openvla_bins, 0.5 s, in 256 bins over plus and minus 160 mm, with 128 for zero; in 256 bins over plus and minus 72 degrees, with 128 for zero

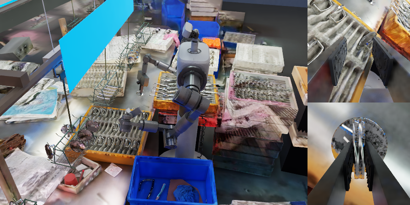R -121 -110 2549, -17 86 49, -41 -51 75, 12. L -152 91 2003, 6 0 100, 85 -53 -5, 31. Camera 1520, 0 -83 -56

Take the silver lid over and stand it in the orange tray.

117 150 27 106 116 159 0 128 128 128 128 128 128 87
